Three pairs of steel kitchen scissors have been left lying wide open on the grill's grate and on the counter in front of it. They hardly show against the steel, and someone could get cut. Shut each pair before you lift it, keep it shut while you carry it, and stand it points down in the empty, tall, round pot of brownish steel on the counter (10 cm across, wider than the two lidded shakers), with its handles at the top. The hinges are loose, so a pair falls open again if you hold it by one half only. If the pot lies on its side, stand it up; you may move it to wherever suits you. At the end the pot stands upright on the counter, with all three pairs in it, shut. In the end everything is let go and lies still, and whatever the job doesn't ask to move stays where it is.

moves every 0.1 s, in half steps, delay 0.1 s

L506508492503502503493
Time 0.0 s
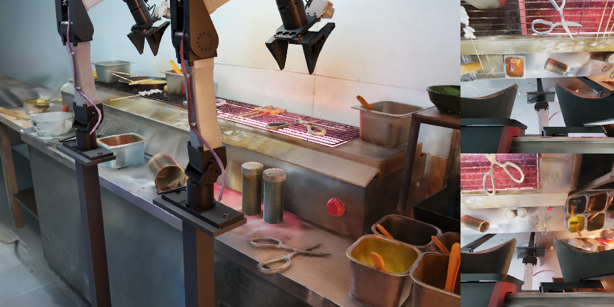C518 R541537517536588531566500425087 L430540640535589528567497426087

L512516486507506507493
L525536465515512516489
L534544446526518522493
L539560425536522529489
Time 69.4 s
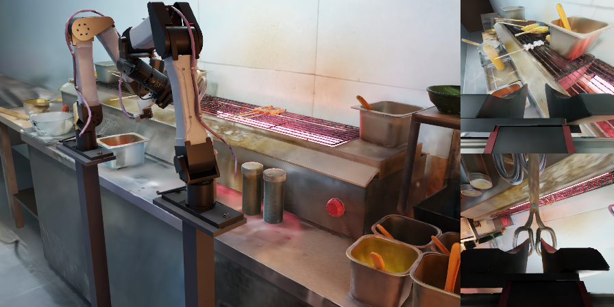C518 R472563573568557546457479588024 L430580662479507597598501521040

R503502497487470443490
R513498496490478452490
R518494496493484460490
R519486493495488469490
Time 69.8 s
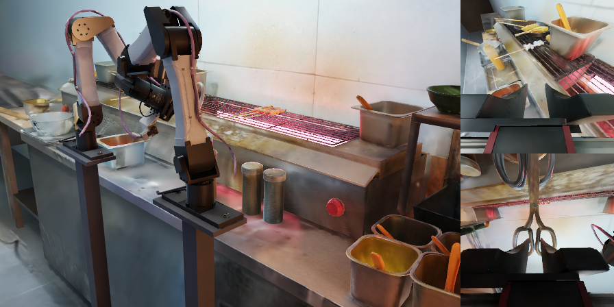C518 R471569575570547553443493582024 L430580662479507597598501521040

R521480491498494474490
R520476486499496479490
R517474486502498482490
R519474485503498483490
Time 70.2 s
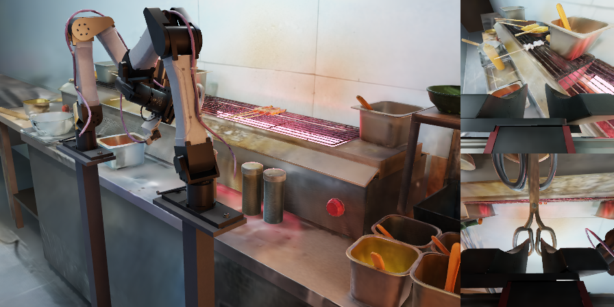C518 R471571575570545555439499579024 L430580662479507597598501521040

R517474486505500485490
R519474485503500486490
R519474485503500486490
R514478489505500487490
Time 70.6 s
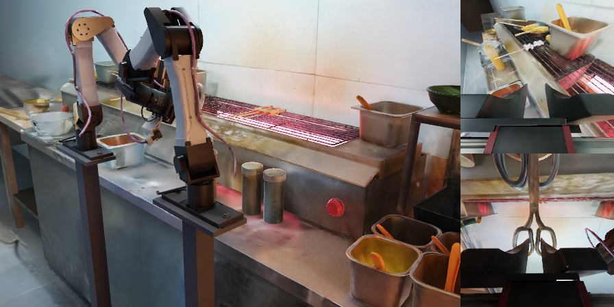C518 R472569574571543556438500579024 L430580662479507597598501521040

R510484493503502492490
R506494497
hold
hold
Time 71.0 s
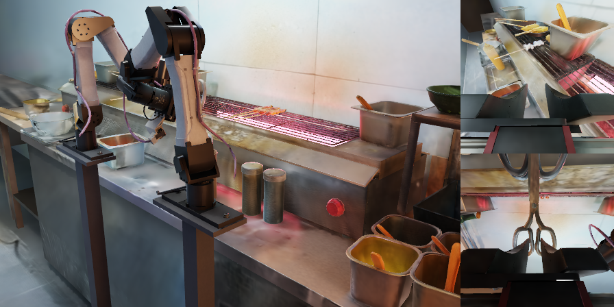C518 R473567574573539556439501579024 L430580662479507597598501521040

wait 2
R497518500
R496534498500500503490
R494576497496500504490
R492610500494500508490
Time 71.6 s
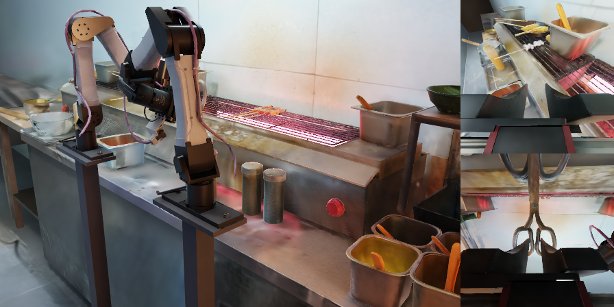C518 R473570574573539556439500579024 L430580662479507597598501521040

R492642500488500508490
R493658498486498508490
R494648497486498508490
R496632496486498508490
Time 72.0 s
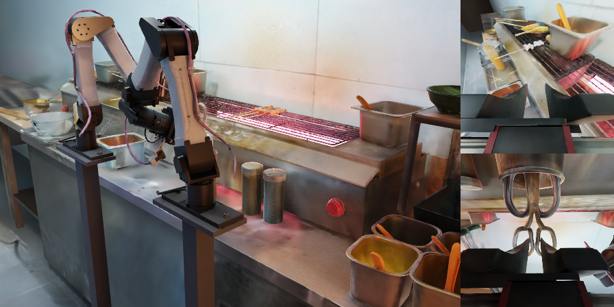C518 R473587574571542556439499579024 L430580662479507597598501521040

R496600496489498505490
R497576497490500504490
R497550497491500503514
R497536497493500504508
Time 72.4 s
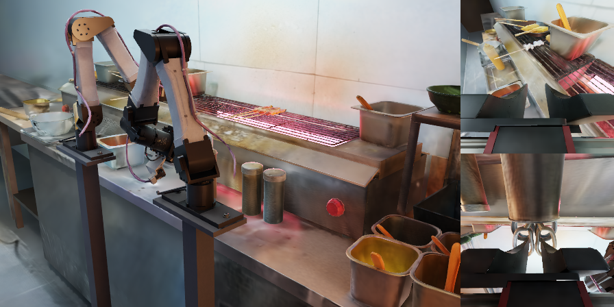C518 R472600573571545555438501579025 L430580662479507597598501521040

R497526500497500506516
R497526500497500506508
R499526499496500504506
R497528497494500503500
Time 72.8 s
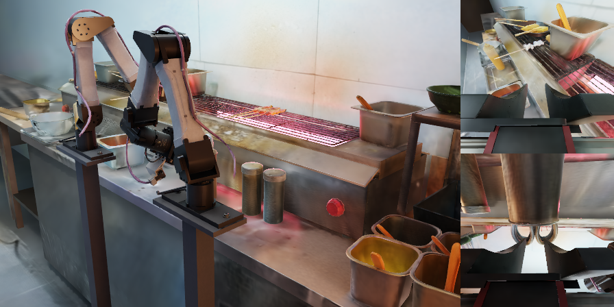C518 R472601574570545555438500579041 L430580662479507597598501521040

R499526496494500503500
R497522497
R497512500
R497506500
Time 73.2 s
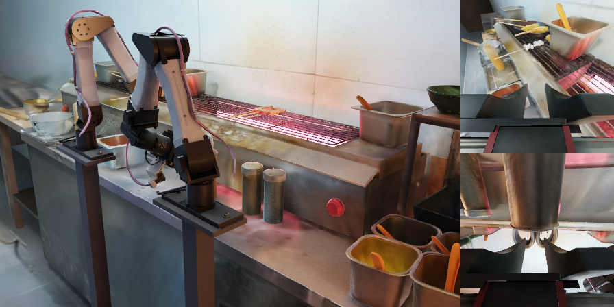C518 R472604573570547554439502579041 L430580662479507597598501521040

hold
hold
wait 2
R492498494
R485496490
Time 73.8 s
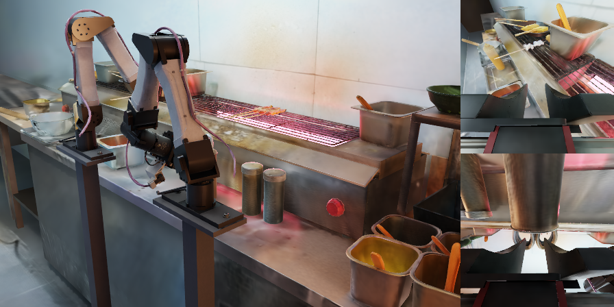C518 R472604573570548553439501579041 L430580662479507597598501521040

R467492476
R443486469
R436472476510498507500
R442462486517502512500
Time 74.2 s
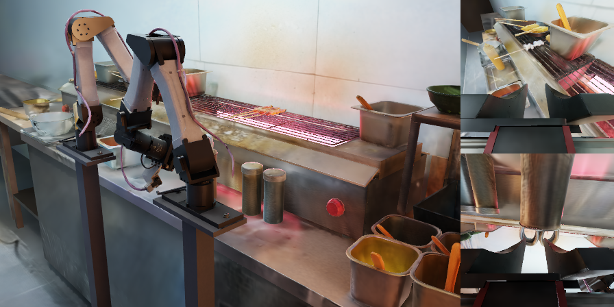C518 R469604567572548551438509578041 L430580662479507597598501521040

R455456490517504512500
R459452492517504512500
R465456495514502512500
R470460498514500512500
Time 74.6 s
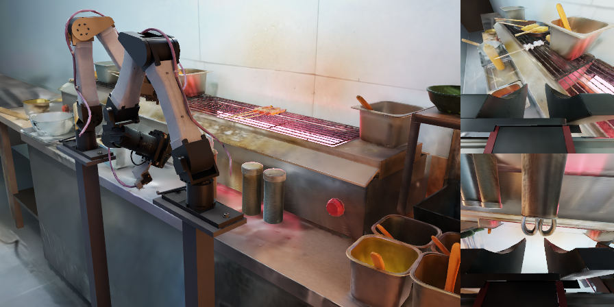C518 R463600564572547551439508579041 L430580662479507597598501521040

R476466504511500512500
R481470507510500510500
R481470509510500510500
R481472509508498509500
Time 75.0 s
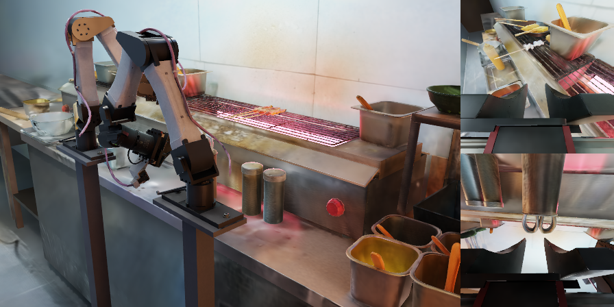C518 R462599562572547551440506580041 L430580662479507597598501521040

R481472509508498509500
R481472509508498509500
R486474508507498507500
R491482505507500504500
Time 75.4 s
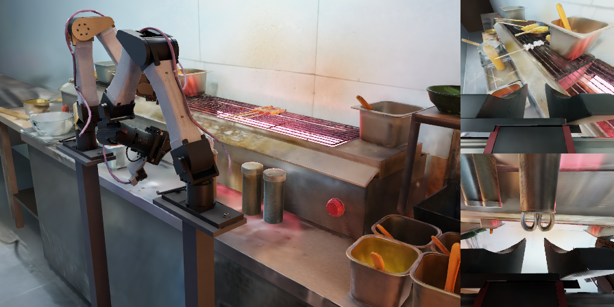C518 R461597563571548552439503579041 L430580662479507597598501521040

R497494503
R500500500
hold
hold
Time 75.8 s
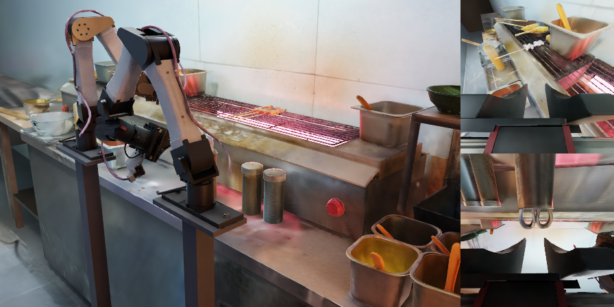C518 R460595564570548553439500580041 L430580662479507597598501521040

hold
hold
hold
hold
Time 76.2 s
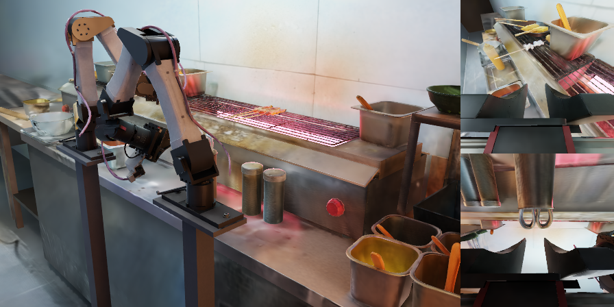C518 R460595564570548553440500580041 L430580662479507597598501521040

hold
hold
hold
hold
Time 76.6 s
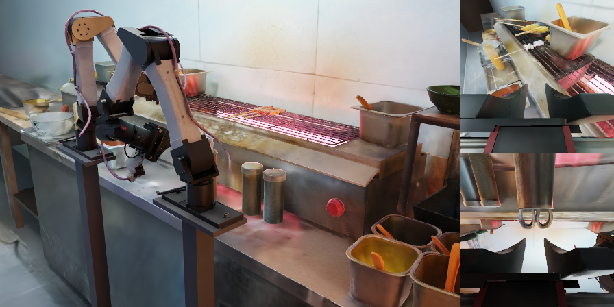C518 R460595564570548553439500580041 L430580662479507597598501521040

hold
hold
hold
hold
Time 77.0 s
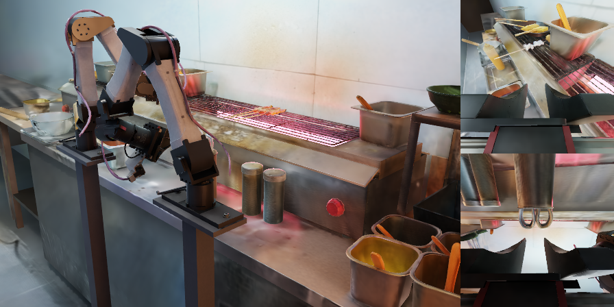C518 R460595564570547553439500580041 L430580662479507597598501521040

done
